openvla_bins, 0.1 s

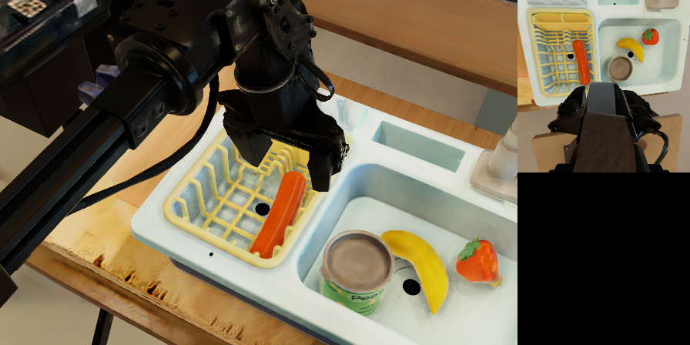R 23 -11 486, 22 56 80, 83 32 -45, 50. Camera 597, 0 -60 -80

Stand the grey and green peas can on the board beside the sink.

132 130 129 128 125 126 157
